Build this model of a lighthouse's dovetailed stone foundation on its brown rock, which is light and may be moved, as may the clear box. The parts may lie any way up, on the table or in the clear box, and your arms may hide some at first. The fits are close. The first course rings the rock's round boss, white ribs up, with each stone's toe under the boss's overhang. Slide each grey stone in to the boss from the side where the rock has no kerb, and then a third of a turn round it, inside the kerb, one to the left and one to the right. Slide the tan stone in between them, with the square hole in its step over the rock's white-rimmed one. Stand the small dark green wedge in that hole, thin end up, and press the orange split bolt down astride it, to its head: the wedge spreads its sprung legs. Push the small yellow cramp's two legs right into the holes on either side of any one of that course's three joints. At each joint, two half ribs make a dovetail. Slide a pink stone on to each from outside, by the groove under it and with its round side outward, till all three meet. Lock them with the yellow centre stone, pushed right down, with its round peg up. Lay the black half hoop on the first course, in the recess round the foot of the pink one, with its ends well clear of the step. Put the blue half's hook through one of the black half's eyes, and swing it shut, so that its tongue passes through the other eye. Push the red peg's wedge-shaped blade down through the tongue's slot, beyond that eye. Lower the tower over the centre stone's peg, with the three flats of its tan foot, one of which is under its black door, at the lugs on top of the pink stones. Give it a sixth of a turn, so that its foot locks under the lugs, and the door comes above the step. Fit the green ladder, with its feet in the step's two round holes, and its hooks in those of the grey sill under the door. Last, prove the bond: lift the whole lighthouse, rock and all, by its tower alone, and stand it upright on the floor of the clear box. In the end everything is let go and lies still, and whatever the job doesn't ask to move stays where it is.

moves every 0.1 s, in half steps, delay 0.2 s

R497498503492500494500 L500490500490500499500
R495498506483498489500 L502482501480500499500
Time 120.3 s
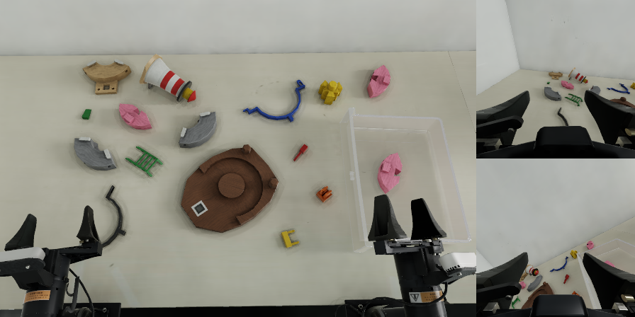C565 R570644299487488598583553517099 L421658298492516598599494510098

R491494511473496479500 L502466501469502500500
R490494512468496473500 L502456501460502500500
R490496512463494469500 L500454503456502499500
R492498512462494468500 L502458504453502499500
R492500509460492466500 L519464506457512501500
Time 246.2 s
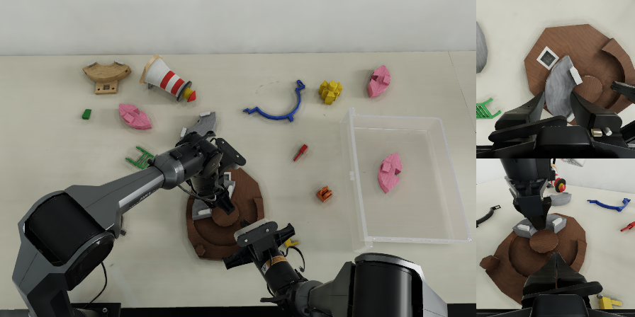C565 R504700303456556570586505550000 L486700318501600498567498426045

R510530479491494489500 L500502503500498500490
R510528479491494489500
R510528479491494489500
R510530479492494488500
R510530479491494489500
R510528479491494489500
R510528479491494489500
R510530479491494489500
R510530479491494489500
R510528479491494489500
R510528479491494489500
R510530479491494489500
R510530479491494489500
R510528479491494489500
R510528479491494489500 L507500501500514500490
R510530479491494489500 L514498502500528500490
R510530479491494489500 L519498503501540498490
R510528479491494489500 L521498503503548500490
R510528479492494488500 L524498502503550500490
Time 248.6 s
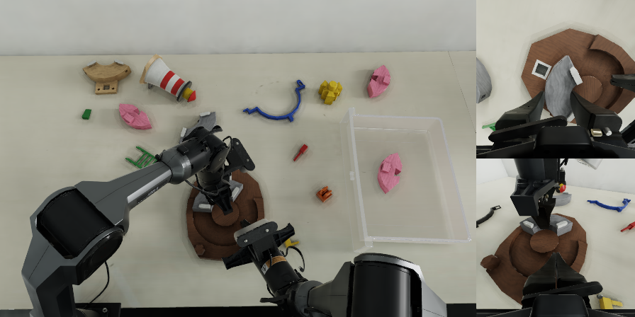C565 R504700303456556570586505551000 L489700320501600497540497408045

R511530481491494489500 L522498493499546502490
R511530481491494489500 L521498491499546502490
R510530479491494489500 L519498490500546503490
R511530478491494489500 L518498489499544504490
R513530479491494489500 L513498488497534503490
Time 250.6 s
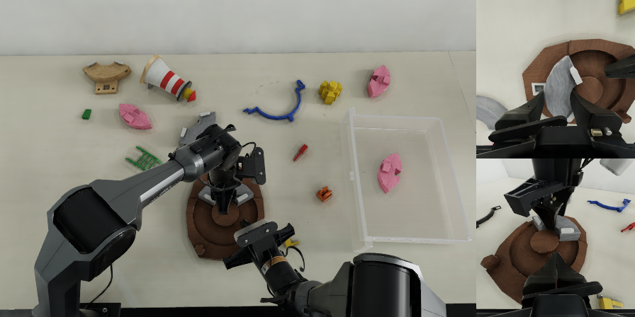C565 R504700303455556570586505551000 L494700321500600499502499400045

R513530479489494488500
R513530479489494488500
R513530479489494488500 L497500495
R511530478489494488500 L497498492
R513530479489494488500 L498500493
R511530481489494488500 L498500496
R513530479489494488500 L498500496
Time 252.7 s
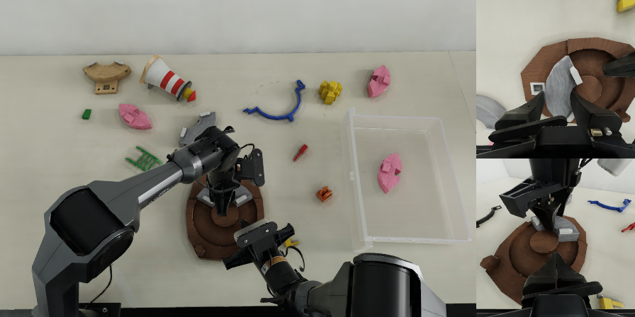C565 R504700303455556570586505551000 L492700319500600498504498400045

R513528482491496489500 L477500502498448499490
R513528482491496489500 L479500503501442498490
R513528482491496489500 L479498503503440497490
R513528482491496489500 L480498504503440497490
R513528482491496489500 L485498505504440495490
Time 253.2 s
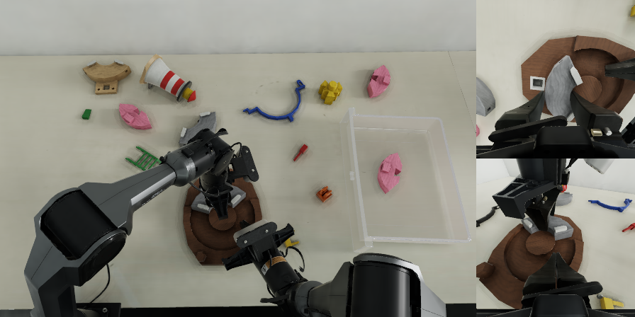C565 R503700303455556569586505551000 L488700317498600496532497405045

R513528482491496489500 L486498507505442494490
R513528482491496489500 L489498507505442494490
R513528482491496489500 L492500506505442494490
R513528482491496489500 L495500506505444494490
R513526482491496489500 L496498505506444492490
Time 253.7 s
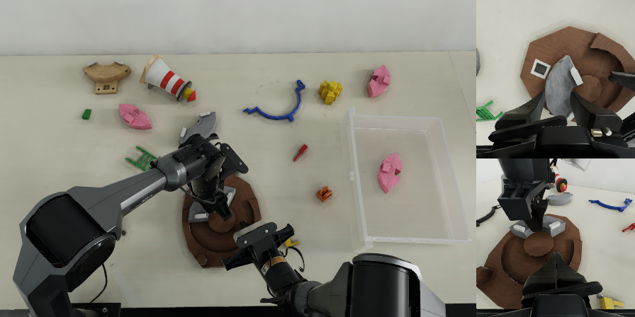C565 R503700303455556569586505552000 L484700314498600495564497423045

R513526482491496489500 L499498504508444494490
R513528482491496489500 L502498504508444494490
R513528482491496489500 L505500504508446494490
R513526482491496489500 L506500502509446492490
R513526482491496489500 L509500502509446492490
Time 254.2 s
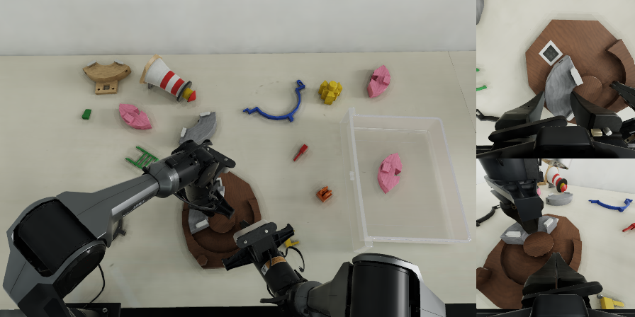C565 R503700302455556569586505552000 L482700311498600494587499451045

R513526482491496489500 L509500502509444492490
R511526483491496489500 L512500505509446492490
R511526483491496489500 L515500505509448492490
R511526483491496489500 L517500504509446492490
R511526483491496489500 L519500506511438491490
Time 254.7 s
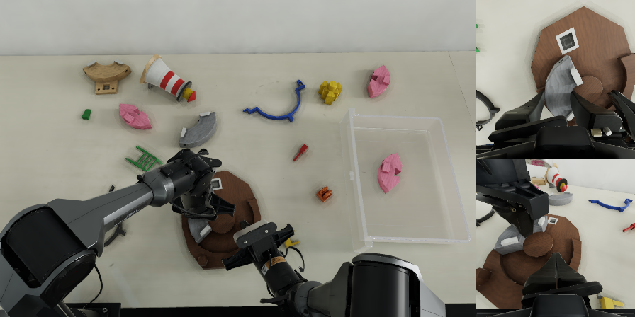C565 R503700302455556569585505552000 L480699307498600495598501481045

R510524485492498491500 L520502507511432491490
R510524485491498492500 L523502509511426491490
R510524485491498492500 L527502515512424489490
R507524485491498492500 L527504521513422488490
R506524484491498492500 L529504527513432488490
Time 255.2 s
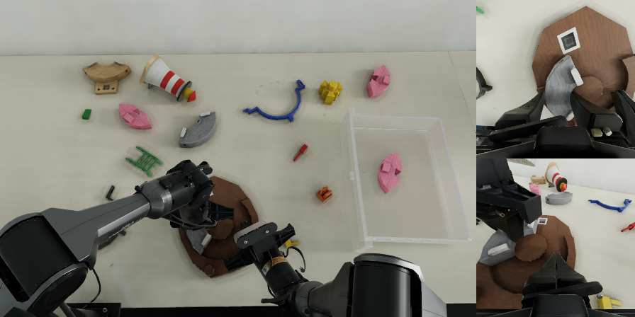C565 R504700302456557569585503552000 L479699301496600494600505506045

R507526482490498494500 L531504532515430486490
R506522484491498495500 L530502536515430486490
R503522484490498497500 L530502539515430486490
R503522484490498497500 L532502543516434485490
R504522483490498497500 L529502549516440485490
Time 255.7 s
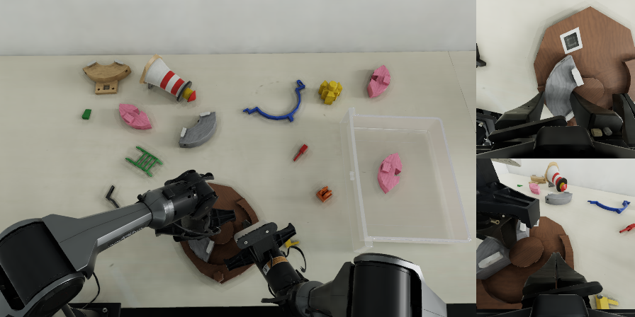C565 R505700303456557570585501552000 L479699297494600493596507526045

R504522483490498497500 L530502552517446483490
R504522483490498497500 L529502556517450483490
R504522483488498498500 L529502556517452483490
R503522481488498498500 L529502556517452483490
R504522483488500498500 L529502556517454483490
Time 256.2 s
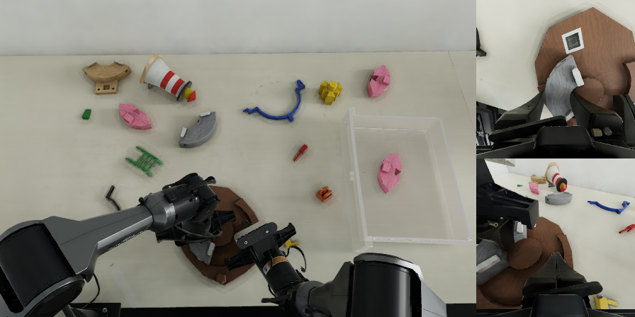C565 R505700303456557570585501553000 L479699296494600493595508531045

R504522483488500498500 L529502556517454483490
R504522483488500498500 L529502556517454483490
R504522483488500498500 L529502556517454483490
R503522481488498498500 L529502556517454483490
R504522483488498498500 L529502556517454483490
R504522483488500498500 L529502556517454483490
R504522483488500498500 L529502556517454483490
R504522483488500498500 L500500500500500500490
R504522483488500498500
R504522483488500498500 L503500505
R504522483488500498500 L503502508
R503522481488500498500 L503502508
R504522483488500498500 L502500510
R504522483490500497500 L502500510
R504522483488500498500 L503500508
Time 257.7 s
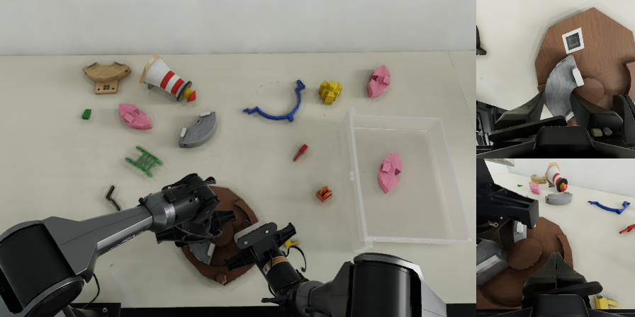C565 R505700303456557570585501553000 L479699295494600493594508532045

R504522483488500498500 L503500508
R502514488491500498500 L503500508
R502506494496500499500 L503500508
R503500497497500500500 L502500507
R502494501500502500500 L502500507
R511484491 L503500505
R521472481497502500500 L503500505
R528462477 L503500505
R531454479 L503500505
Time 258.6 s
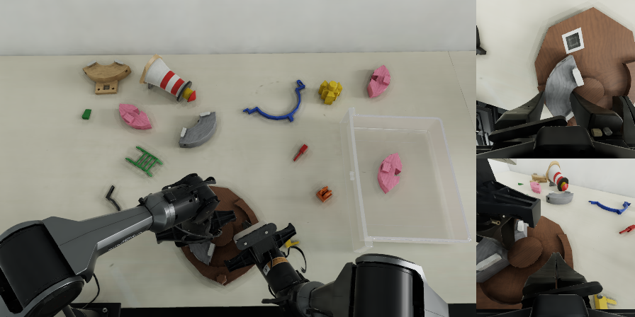C565 R506700301457559568584500554000 L479699295494600493594508532045

R531444492502508510500 L502500507
R530436505503514515500 L502500507
R525436524496524526500 L503500505
R517436538491532535500 L502500504
R514442546489536541514 L502500504
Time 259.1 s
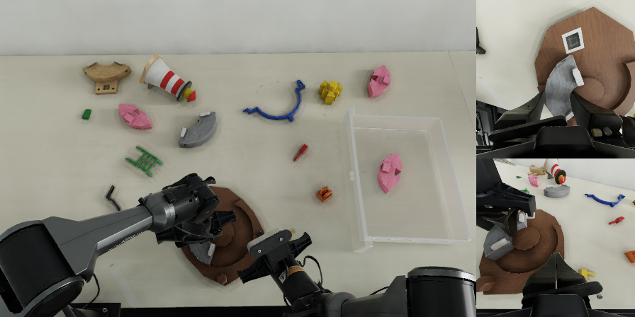C565 R513695296458564564587506550000 L479699295494600493594508532045

R511446549488536542506 L502500504
R507448551488536545500
R502446549488536545500
R497444550489534546507
R495442549489534546507
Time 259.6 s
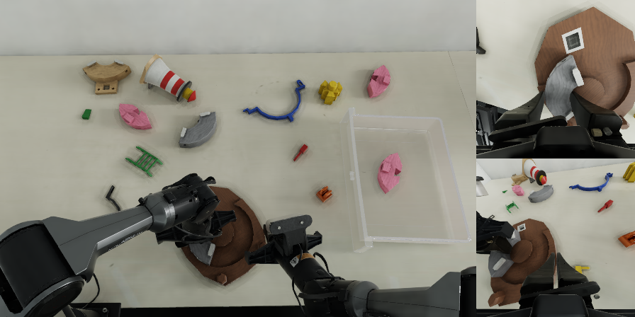C565 R517693300459567562591529529003 L479699295494600493594508532045

R497442550489534546508
R497440550489534546505
R497440550489534543506
R497438550489532543505
R498438548489532543506
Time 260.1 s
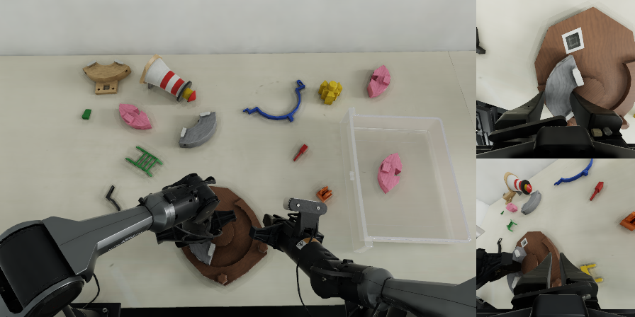C565 R518690304456568558585553502015 L479699295494600493594508532045

R501438548489532543500
R501438545488532542506
R502438544486532541505
R503436542486532541507
R505438541486532538505
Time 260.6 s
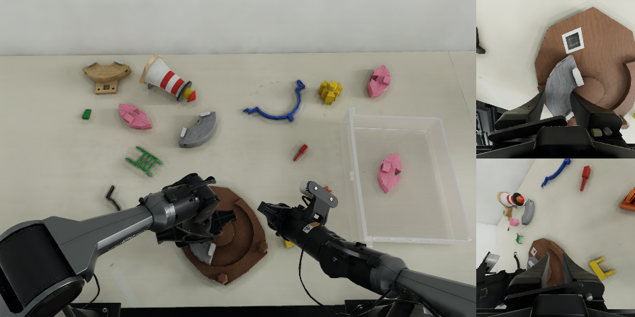C565 R519686307451569553568568475025 L479699295494600493594508533045

R504438538484532537507
R506440536483532535505
R507440532481532534507
R508442528480532533505
R509444523477532530506
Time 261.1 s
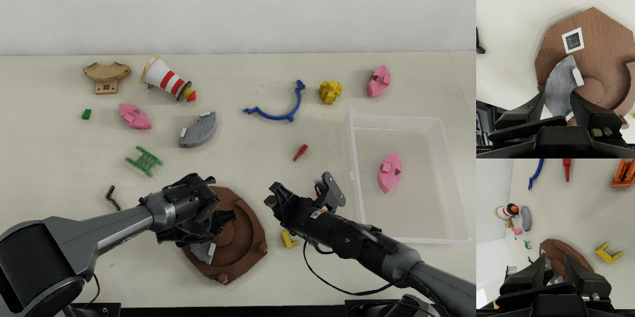C565 R520683308447571546548570448036 L479699295494600493594508533045

R509446521476530525505
R508450515473530522500
R509452511473528519500
R507458504473526516500
R506460500473526514500
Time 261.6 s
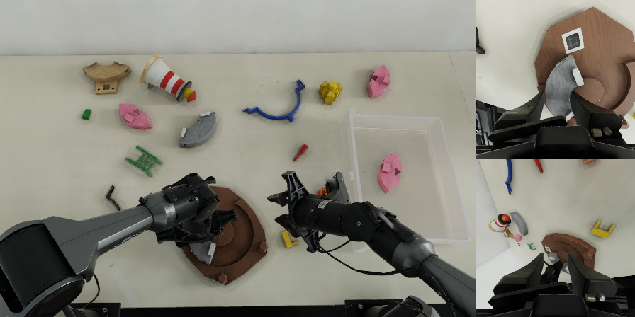C565 R521680304444576533528555422042 L479699295494600493594508533045

R502466494471524509500
R501470490469522508500
R495480485468518504500
R488492477466514503500
R486508480472512499500
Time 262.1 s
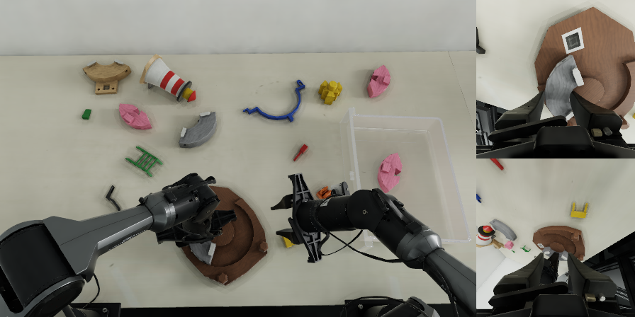C565 R521678296444582514518529406042 L479699295494600493594508533045

R483516486480508499500
R483516496487506500500
R485512503494508500500
R487510510500508503500
R490510515506510502500
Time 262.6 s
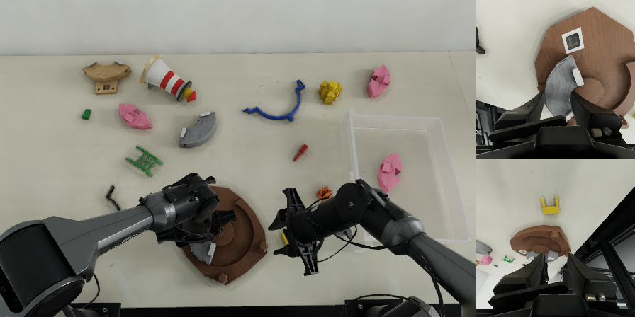C565 R520684288448585495519505402042 L479699295494600493594508533045

R490508521509510502500
R491506526510510503500
R492504530513510503500
R491504532513508503500
R491506532513508503500
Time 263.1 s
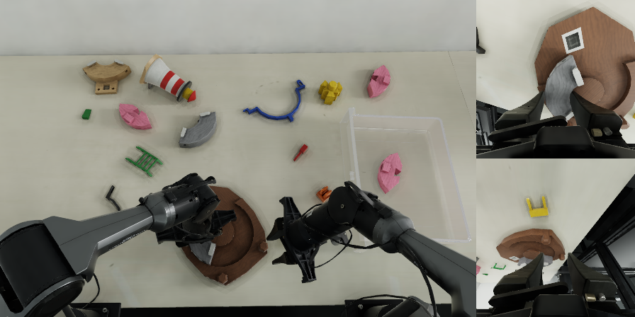C565 R519688284450586490519499402042 L479699295494600493594508533045

R491502532513508503500
R491498532515510505500
R491492535515510505500
R491490535516510503500
R491490535517510504500
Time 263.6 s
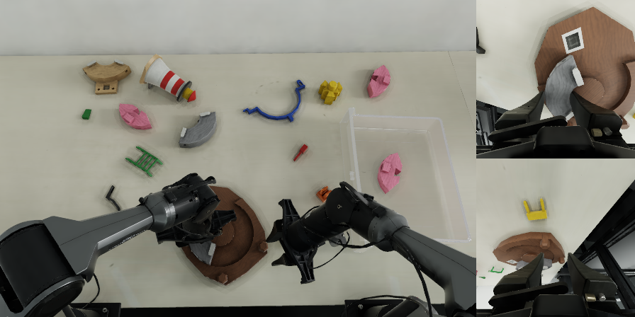C565 R519691284450586488519498402042 L479699295494600493594508533045

R491490535517510504500
R494490532515508505500
R496490520509506502500
R497492510
R498494506
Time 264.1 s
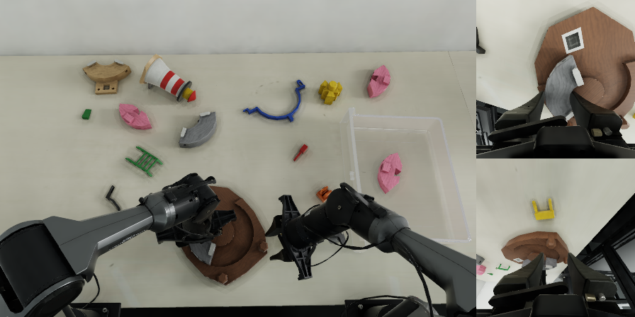C565 R519690287449586495516504401042 L479699295494600493594508533045

R498496506
R499496504
hold
hold
hold
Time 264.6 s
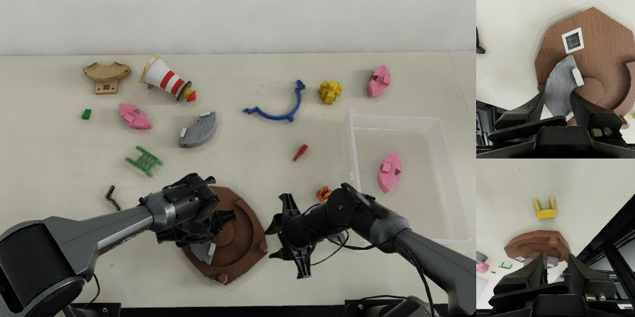C565 R518689288449586496515505401042 L479699295494600493594508533045

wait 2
R497518503
R495534506
R495532503
R494534498
R492534494
R495532490
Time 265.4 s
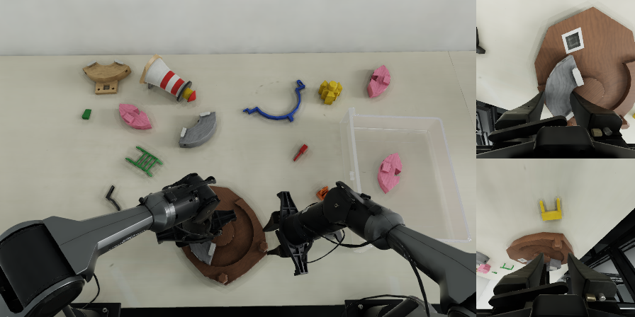C565 R517693290449586498515507401042 L479699295494600493594508533045

R495528490
R495526490
R493526489
R496522489
R496520489
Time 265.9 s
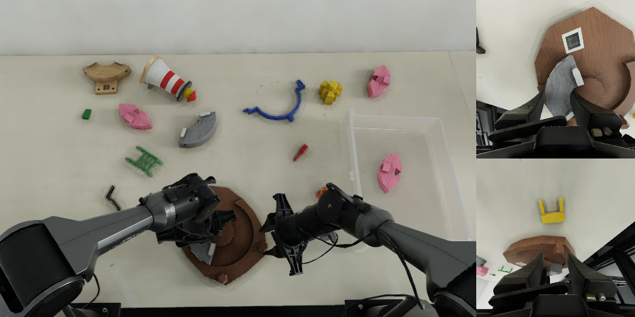C565 R515697290449586498515507401042 L479699295494600493594508532045

R496522489
R495522488
R499518489
R502514488
R503512490
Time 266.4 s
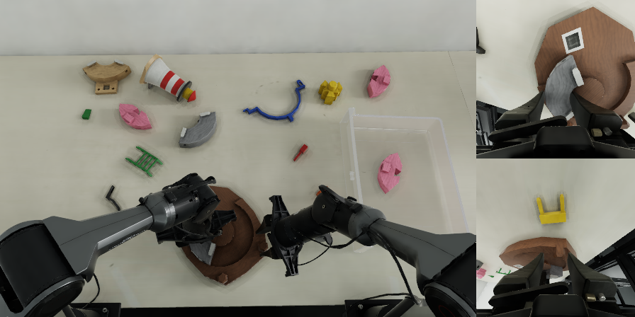C565 R514699290448586498515507401042 L479699295494600493594508532045

R505512488
R505510488496500499468
R505510488496500499468
R504508493498500499482
R501506496498500499488
